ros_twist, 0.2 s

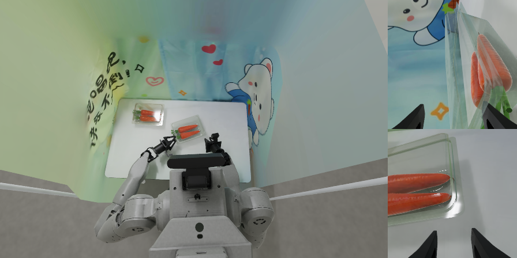R 421 -99 87, 78 34 -52, 23 -94 -25, 32. L 432 124 90, 55 -83 -11, -11 6 -99, 54. Camera 25 14 1343, 35 -2 -94, -5 -100 0

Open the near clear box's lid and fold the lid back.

right_twist: {linear: {x: 0.000, y: 0.000, z: 0.000}, angular: {x: 0.00, y: 0.00, z: 0.00}}
right_gripper: {position: 0.032}
left_twist: {linear: {x: 0.026, y: -0.019, z: 0.057}, angular: {x: -0.12, y: 0.44, z: -0.01}}
left_gripper: {position: 0.054}
